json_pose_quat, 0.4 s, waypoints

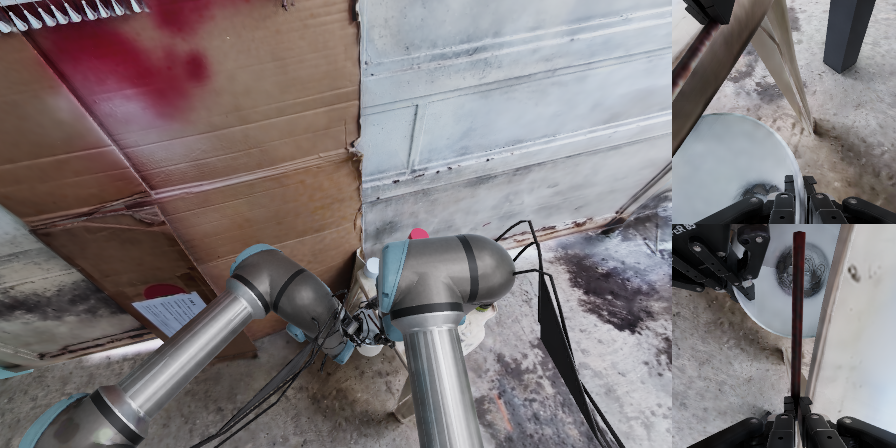R 444 -95 469, -32 -11 -94, 64 -76 -13, 7. L 464 18 366, -29 -48 -83, -79 60 -8, 10. Camera 121 -12 1663, 56 11 -82, 11 -99 -6
{"right": {"position": [0.444, -0.095, 0.469], "rotation": [0.005, -0.922, -0.348, 0.171], "gripper": 0.007}, "left": {"position": [0.464, 0.018, 0.366], "rotation": [0.246, 0.414, -0.861, 0.163], "gripper": 0.010}}

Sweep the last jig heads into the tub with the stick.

{"right": {"position": [0.439, -0.089, 0.494], "rotation": [-0.012, -0.924, -0.346, 0.165], "gripper": 0.000}, "left": {"rotation": [0.245, 0.414, -0.861, 0.163], "gripper": 0.000}}
